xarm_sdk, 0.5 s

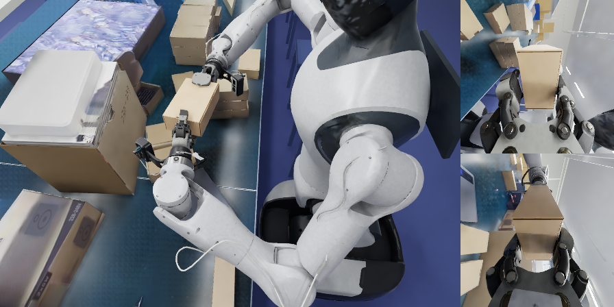R 404 -100 338, 14 99 8, -1 -8 100, 62. L 423 39 349, 12 -99 -8, 0 -8 100, 63. Camera 239 511 899, 7 -57 -82, -99 -11 0
right.set_servo_cartesian([404.4, -99.5, 338.4, 85.4, -0.2, 171.7])
right.set_gripper_position(436)
left.set_servo_cartesian([423.2, 38.5, 348.7, 94.7, -0.8, 7.0])
left.set_gripper_position(448)

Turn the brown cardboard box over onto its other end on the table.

right.set_servo_cartesian([402.5, -110.8, 320.0, 74.2, -0.1, 172.0])
right.set_gripper_position(850)
left.set_servo_cartesian([419.1, 32.9, 365.2, 107.4, -5.4, 5.6])
left.set_gripper_position(155)
